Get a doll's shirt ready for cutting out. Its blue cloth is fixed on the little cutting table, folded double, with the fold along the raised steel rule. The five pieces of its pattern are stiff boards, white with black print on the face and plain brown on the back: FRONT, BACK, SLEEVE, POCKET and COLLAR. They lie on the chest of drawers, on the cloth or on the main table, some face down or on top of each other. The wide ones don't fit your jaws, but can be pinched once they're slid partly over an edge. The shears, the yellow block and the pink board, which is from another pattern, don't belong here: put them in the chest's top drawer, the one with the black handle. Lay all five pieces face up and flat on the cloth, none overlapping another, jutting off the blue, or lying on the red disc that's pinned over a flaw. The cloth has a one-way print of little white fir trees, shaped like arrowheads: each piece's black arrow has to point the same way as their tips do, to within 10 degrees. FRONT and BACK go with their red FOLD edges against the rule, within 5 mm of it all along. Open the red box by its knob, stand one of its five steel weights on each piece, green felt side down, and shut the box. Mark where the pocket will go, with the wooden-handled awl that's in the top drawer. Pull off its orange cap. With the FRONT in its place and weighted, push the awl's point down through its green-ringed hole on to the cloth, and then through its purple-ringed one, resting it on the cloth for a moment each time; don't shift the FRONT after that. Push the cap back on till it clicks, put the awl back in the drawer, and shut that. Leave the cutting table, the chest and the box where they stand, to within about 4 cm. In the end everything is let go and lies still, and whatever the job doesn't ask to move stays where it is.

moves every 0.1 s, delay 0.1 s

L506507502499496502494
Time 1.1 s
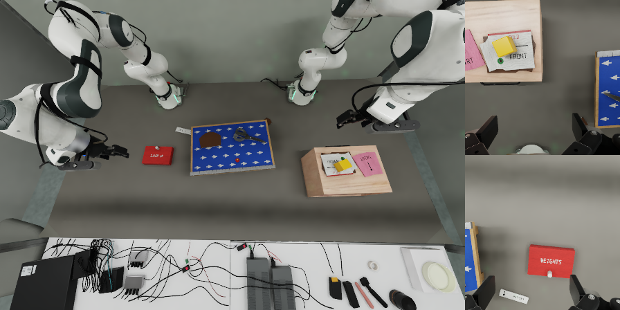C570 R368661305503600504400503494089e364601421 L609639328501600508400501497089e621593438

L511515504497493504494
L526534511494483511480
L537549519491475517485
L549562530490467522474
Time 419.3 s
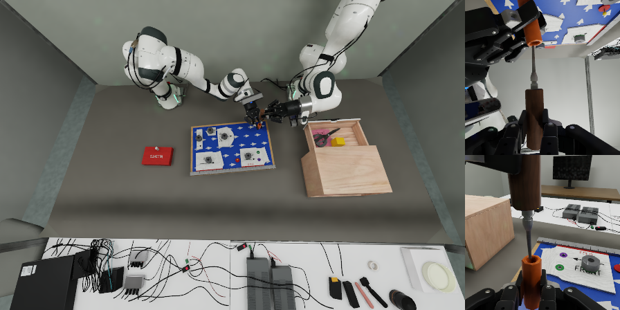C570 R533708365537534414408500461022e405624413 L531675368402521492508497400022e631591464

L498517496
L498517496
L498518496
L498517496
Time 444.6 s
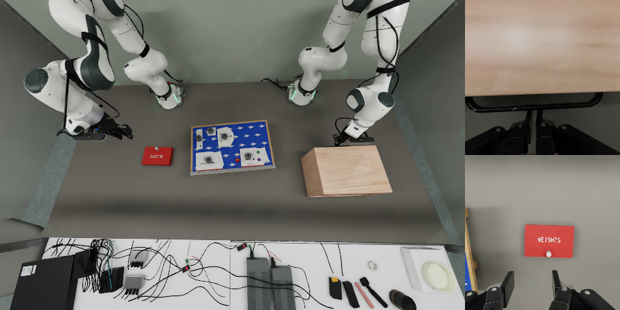C570 R365666332501600500400501499050e354593452 L651727346498599487400497498009e631592448

L502504490
L502504490
L502503490
L502503490
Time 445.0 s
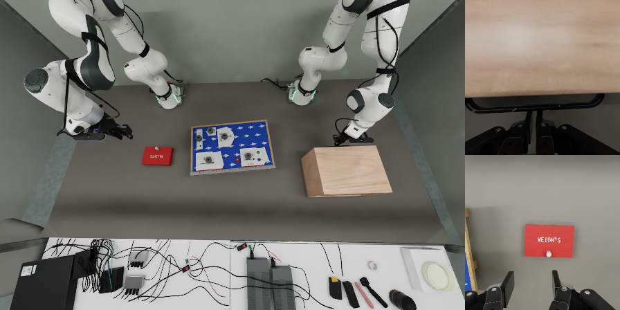C570 R365666332500600500400500499050e354593452 L651727346498599488400497498009e631592447

L502502490
L502501491
L502500491
L502500491
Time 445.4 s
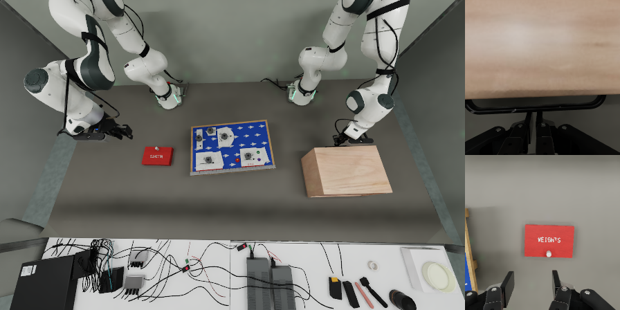C570 R365666332500600500400500499050e354593452 L651728346498599488400498498009e631592447

L502500491
L501495496
L500491500
L499478510
L498465519
L498443524498499499540
L498427529499498500540
L498426532499498500540
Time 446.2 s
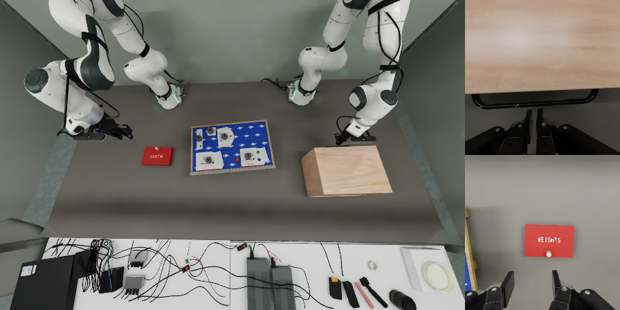C570 R365666332500600500400500499050e354593452 L651720347499599487400498499017e632592454

L499433533500499500540
L501452529500499499540
L502470525502498498539
L503487520503498497526
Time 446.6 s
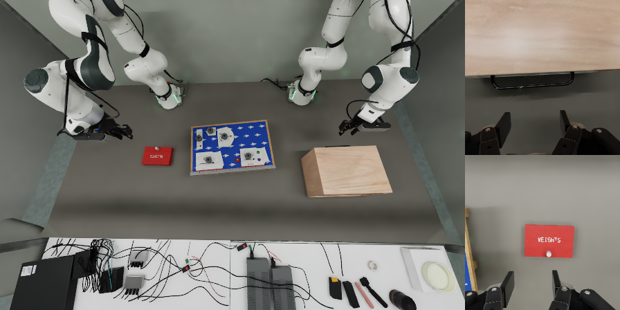C570 R365666332500600500400500499050e354593452 L649700351495599484400495499070e635593472

L504498516503498496513
L505502514503498495500
L505503514503498495500
L505503514503498496500
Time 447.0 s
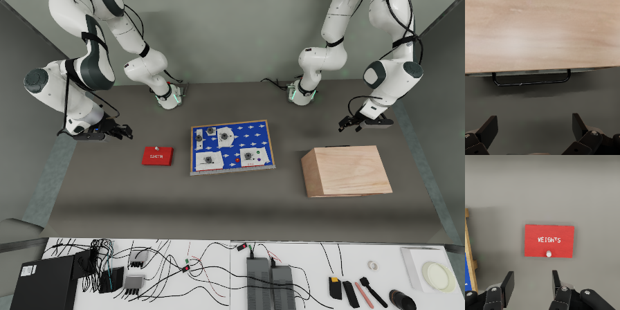C570 R365666332500600500400500499050e354593452 L649697352495599484400495499090e635593476

L505503514503498496500
L504503513503498497500
L502502510
L500501507
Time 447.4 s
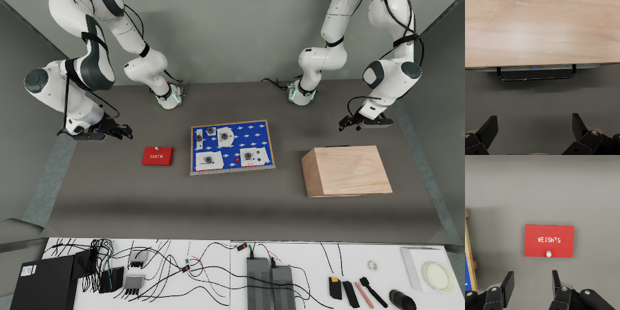C570 R365666332500600500400500499050e354593452 L650698354499599487400498497090e634593476

L498500505
L498499503
L498499502
hold
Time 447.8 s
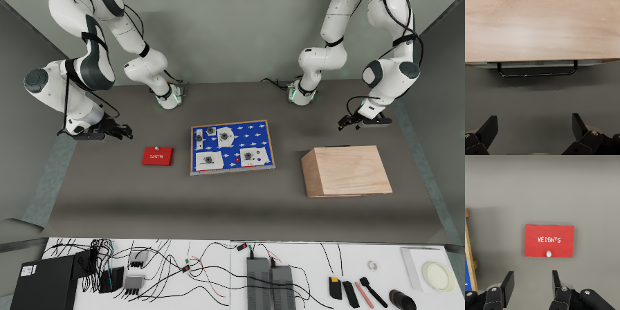C570 R365666332500600500400500499050e354593452 L650698356499599487400499497090e634593477

hold
hold
hold
hold
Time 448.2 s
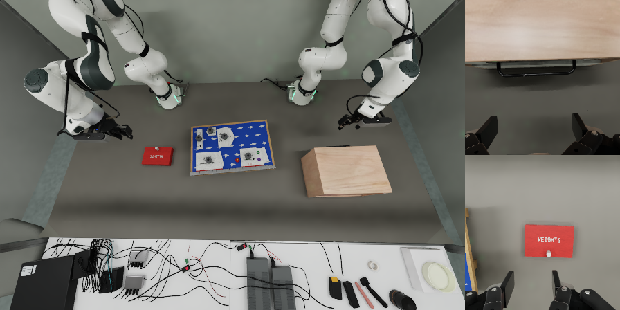C570 R365666332500600500400500499050e354593452 L650698356499599487400498497090e634594478

hold
hold
hold
hold
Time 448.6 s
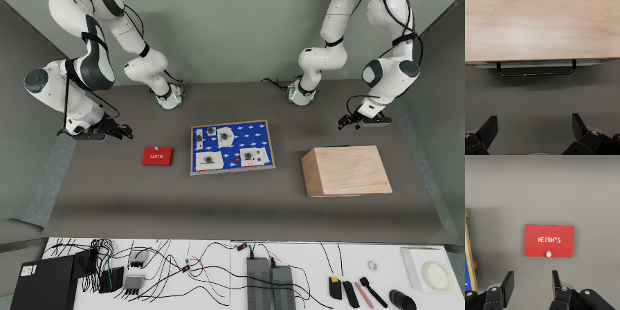C570 R365666332500600500400500499050e354593452 L650698356499599487400498497090e634594478

hold
hold
hold
hold
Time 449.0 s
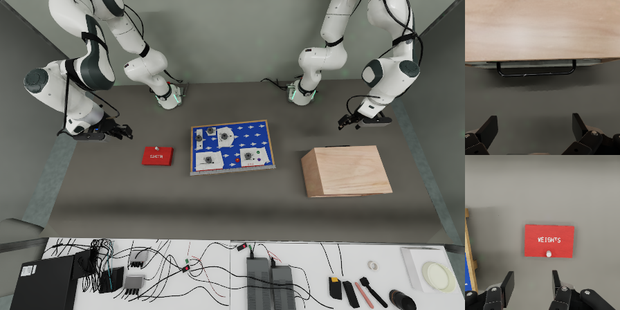C570 R365666332500600500400500499050e354593452 L650698356499599487400498497090e634594478

hold
hold
hold
hold
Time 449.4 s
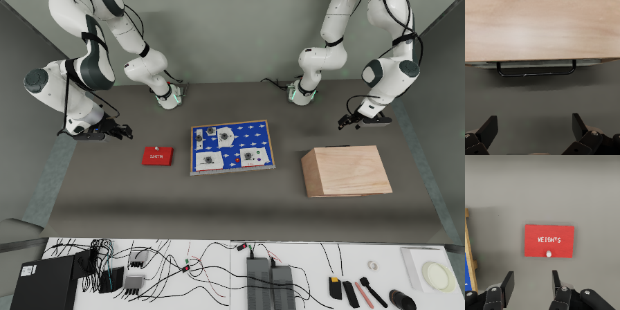C570 R365666332500600500400500499050e354593452 L650698356499599487400498497090e634594478

done
